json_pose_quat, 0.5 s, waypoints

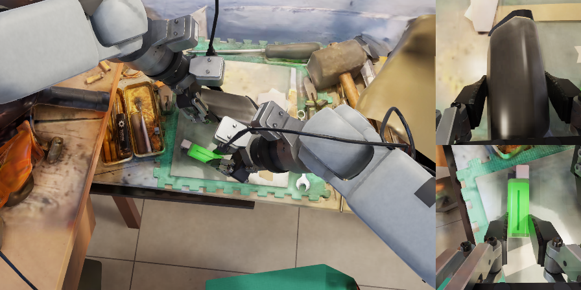R 484 9 29, 18 55 -82, 95 -32 0, 22. L 574 12 42, 2 -47 -88, -100 -6 0, 54. Camera 102 -40 1044, 37 4 -93, 11 -99 0
{"right": {"position": [0.484, 0.009, 0.029], "rotation": [0.176, -0.773, -0.558, -0.244], "gripper": 0.022}, "left": {"position": [0.574, 0.012, 0.042], "rotation": [0.167, 0.706, -0.666, 0.175], "gripper": 0.054}}

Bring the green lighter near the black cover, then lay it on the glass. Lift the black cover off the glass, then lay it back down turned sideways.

{"right": {"position": [0.485, 0.010, 0.019], "rotation": [0.177, -0.773, -0.559, -0.244], "gripper": 0.020}, "left": {"position": [0.578, 0.013, 0.031], "rotation": [0.167, 0.707, -0.664, 0.175], "gripper": 0.052}}
